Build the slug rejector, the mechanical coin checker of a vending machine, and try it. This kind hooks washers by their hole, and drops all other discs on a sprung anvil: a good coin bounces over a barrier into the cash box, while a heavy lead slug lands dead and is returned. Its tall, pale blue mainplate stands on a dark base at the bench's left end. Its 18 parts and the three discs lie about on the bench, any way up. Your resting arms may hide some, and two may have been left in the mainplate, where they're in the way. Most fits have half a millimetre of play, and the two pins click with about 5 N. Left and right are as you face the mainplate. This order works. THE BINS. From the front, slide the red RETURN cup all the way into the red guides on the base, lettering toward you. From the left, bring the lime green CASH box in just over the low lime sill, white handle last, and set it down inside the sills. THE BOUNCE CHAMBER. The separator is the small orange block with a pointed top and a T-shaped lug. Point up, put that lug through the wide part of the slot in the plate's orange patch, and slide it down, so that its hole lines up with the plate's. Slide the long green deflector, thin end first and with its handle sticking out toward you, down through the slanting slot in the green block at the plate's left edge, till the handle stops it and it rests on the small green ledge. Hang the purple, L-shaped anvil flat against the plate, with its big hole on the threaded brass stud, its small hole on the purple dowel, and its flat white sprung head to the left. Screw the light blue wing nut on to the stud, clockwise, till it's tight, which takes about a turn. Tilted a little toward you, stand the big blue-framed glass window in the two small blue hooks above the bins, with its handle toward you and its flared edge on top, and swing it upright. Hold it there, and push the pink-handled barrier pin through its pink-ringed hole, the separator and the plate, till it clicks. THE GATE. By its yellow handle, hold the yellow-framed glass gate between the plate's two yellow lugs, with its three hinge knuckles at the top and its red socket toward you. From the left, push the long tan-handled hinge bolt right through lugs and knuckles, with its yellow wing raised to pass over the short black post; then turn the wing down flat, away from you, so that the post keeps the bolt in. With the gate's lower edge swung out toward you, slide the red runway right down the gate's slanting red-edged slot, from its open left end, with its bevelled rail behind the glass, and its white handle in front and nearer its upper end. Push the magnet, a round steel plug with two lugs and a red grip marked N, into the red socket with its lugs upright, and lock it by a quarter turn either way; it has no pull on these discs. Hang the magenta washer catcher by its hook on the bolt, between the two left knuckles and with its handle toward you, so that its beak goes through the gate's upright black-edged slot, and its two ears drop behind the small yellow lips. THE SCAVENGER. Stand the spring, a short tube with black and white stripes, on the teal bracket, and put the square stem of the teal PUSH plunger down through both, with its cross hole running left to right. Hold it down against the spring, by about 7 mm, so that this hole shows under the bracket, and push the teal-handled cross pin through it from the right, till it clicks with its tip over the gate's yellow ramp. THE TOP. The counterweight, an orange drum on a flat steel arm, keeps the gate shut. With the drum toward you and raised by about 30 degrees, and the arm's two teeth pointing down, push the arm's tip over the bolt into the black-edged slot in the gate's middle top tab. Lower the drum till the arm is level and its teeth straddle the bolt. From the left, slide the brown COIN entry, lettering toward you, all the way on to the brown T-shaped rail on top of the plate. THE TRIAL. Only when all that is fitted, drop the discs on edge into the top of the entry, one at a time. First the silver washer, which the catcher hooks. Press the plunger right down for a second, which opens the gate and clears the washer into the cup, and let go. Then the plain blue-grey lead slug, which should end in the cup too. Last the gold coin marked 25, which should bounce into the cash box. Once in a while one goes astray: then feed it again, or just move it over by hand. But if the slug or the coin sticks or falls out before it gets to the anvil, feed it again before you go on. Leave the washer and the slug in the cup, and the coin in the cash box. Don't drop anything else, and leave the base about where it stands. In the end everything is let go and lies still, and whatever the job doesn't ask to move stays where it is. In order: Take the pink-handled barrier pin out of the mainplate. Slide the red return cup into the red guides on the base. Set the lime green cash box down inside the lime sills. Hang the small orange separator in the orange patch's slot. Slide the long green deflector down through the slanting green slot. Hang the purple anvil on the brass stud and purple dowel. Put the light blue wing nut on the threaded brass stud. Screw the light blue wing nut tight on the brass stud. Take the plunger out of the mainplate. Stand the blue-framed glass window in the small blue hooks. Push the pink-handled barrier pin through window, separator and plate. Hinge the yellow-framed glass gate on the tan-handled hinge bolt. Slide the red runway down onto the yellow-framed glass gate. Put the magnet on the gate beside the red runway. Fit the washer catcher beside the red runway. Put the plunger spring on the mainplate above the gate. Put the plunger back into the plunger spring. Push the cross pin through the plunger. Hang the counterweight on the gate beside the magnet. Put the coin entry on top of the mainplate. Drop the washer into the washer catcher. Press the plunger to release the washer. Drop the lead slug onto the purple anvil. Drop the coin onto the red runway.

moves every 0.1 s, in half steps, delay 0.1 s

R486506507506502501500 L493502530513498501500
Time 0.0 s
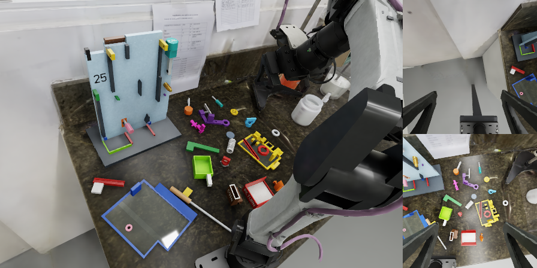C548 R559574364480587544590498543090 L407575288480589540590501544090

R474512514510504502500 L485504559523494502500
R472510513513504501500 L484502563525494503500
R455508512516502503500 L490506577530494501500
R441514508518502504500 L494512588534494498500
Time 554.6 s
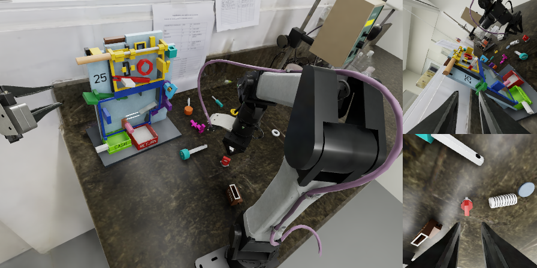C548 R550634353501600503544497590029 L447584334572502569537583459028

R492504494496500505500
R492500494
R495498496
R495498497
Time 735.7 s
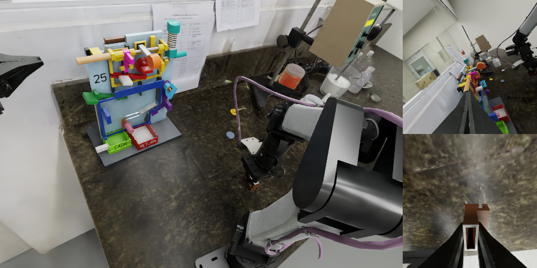C548 R566638333500600500592500540016 L446564332578486562560548436000

R529494533505488498490
R522500528507492499490
R519504525507496499490
R518510524505498498490
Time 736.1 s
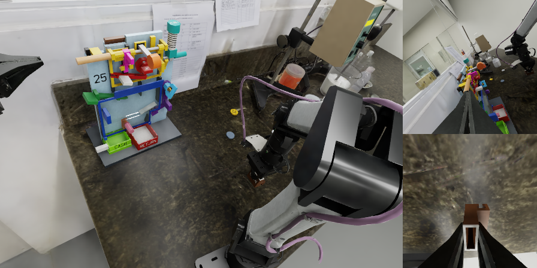C548 R570639336501600501590499543016 L446564332578486562560548436000

R512508521
R508508515
R505508509503498499490
R504512502500498500490
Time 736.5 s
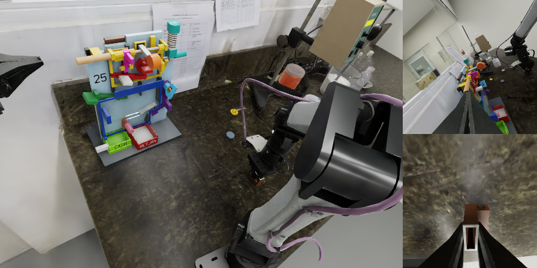C548 R571640338501600502591498542016 L446564332578486562560548436000

R502516496
R500514496496498503490
R501506498
hold
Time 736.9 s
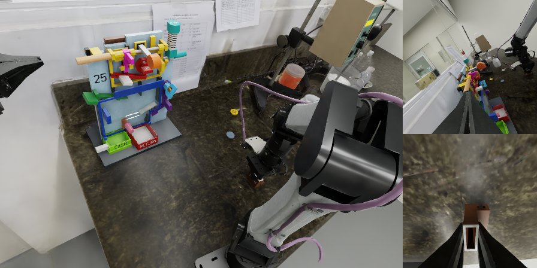C548 R571643337501600501591499542016 L446564332578486562560548436000

hold
hold
R502502501
R501506503
R501508503
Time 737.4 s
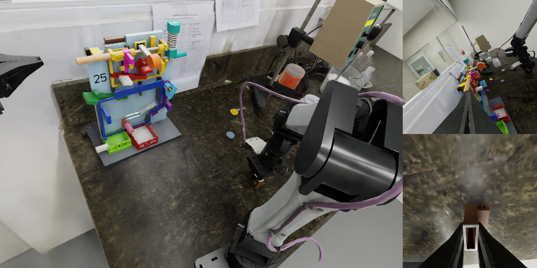C548 R571643337501600501590499543016 L446564332578486562560548436000

R499510502
R499512502
R498512499
R498512499
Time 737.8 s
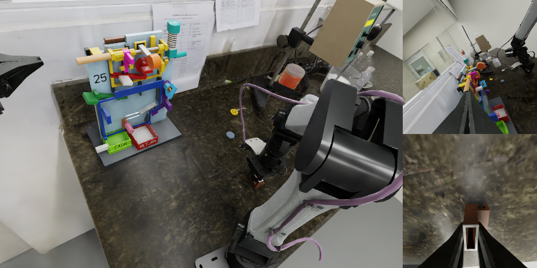C548 R571644338501600501590499543016 L446564332578486562560548436000

R498512499
R500514500
R500500500
hold
R500498500
R500496500
R500494500
R500492500
R500492500
R500492500500500500520
R500494500500500500520
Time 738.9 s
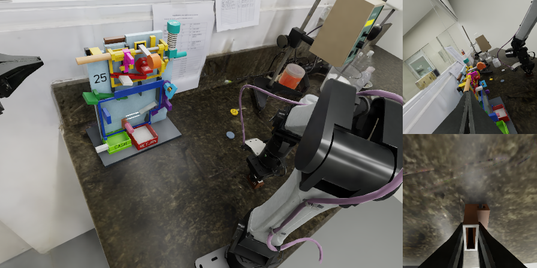C548 R571644338501600501590499543026 L446564332578486562560548436000

R500494500500500500517
R500494500
R499494502
R500494504
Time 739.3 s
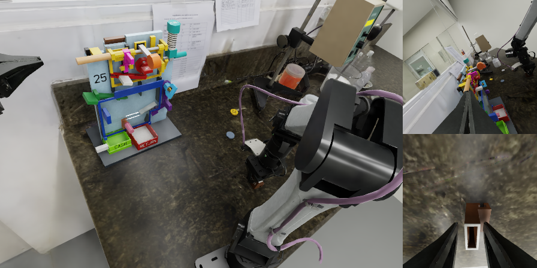C548 R571644337500600500590500543035 L446564332578486562560548436000

R499480497500500500500
R496468489496500500500
R496456489
R496456489496502500500
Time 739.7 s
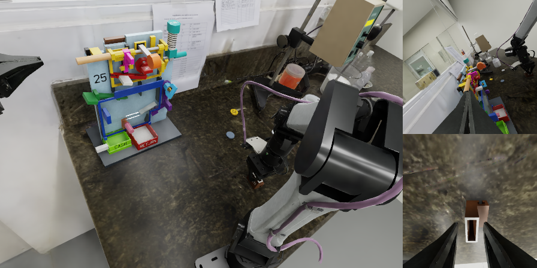C548 R571640337501600500590499543035 L446564332578486562560548436000

R495456491500506500500
R497458492503512499500
R495464491511522496500
R494470493519530493500
